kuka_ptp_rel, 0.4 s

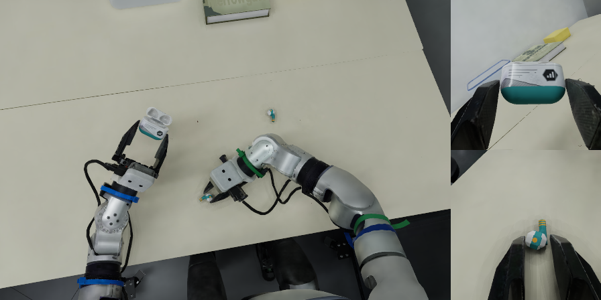R joints -62 -19 68 45 30 -14 65, 250 66 10, -33 75 -57, 91 41 0, 18. L joints -22 47 -23 19 -23 -32 -15, 377 154 131, 82 -57 8, -46 -74 -49, 53. Camera 157 56 747, 25 -6 -97, -20 -98 0

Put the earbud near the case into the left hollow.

R: PTP_REL {A1 -10.72, A2 -18.01, A3 -1.80, A4 -23.85, A5 2.15, A6 16.62, A7 0.56}
R: GRIP(12.1)
L: PTP_REL {A1 -0.38, A2 0.45, A3 -3.65, A4 -3.10, A5 -4.42, A6 -1.04, A7 -12.04}
L: GRIP(12.9)
